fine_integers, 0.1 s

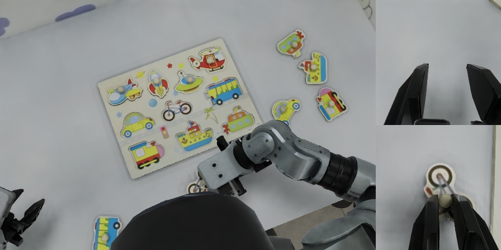R 150 -51 38, -12 65 -75, 98 17 -1, 12. L 218 269 82, 49 -45 -74, -68 -73 0, 39. Camera 107 3 712, 23 -8 -97, -32 -95 0
14965,-5092,3831,-16170,-19194,-6035,1182,21763,26855,8158,25253,-9866,9663,3913

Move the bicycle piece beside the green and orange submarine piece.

14969,-5008,4204,-16010,-19150,-6110,0,21766,26851,8168,25260,-9876,9656,3954
